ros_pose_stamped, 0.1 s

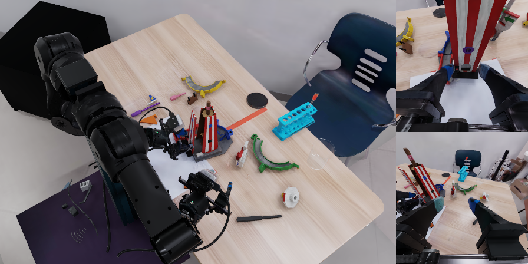R 225 -228 201, 92 30 -26, 31 -95 1, 52. L 267 0 72, 83 -21 -52, -24 -97 0, 52. Camera -98 -572 1094, 33 47 -82, 83 -56 1
right_pose: {position: {x: 0.2255, y: -0.2280, z: 0.2014}, orientation: {x: -0.784, y: -0.127, z: -0.600, w: 0.092}}
right_gripper: {position: 0.0524}
left_pose: {position: {x: 0.2668, y: 0.0002, z: 0.0721}, orientation: {x: 0.867, y: -0.105, z: 0.484, w: 0.060}}
left_gripper: {position: 0.0515}

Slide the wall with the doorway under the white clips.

right_gripper: {position: 0.0521}
left_pose: {position: {x: 0.2686, y: -0.0021, z: 0.0747}, orientation: {x: 0.863, y: -0.109, z: 0.489, w: 0.064}}
left_gripper: {position: 0.0107}
